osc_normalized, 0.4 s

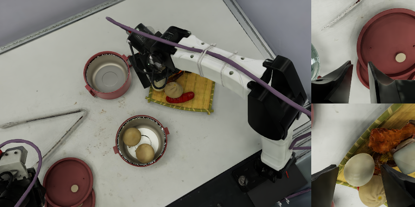R 404 -151 51, 28 -1 -96, -1 -100 1, 67. L 263 300 81, 40 -13 -90, -30 -96 1, 24. Camera 158 2 775, 23 -14 -96, -48 -88 1

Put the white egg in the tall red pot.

[-0.007, -0.001, -0.001, 0.003, -0.005, 0.001, -0.12, 0.000, 0.000, 0.000, 0.000, 0.000, 0.000, 0.46]
